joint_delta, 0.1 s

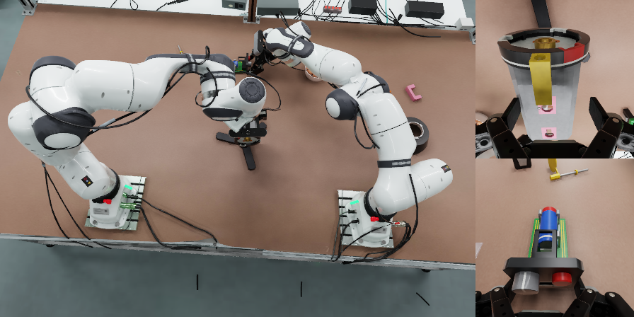R joints 28 69 5 -56 48 136 -94, 670 10 17, -1 68 -74, 100 1 -1, 78. L joints -43 4 -27 -120 21 125 92, 248 8 251, 26 4 -96, -10 99 2, 88. Camera -302 10 1276, 36 1 -93, 6 -100 1

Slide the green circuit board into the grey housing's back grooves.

R500500500500500500500460 L500520503499509526486501
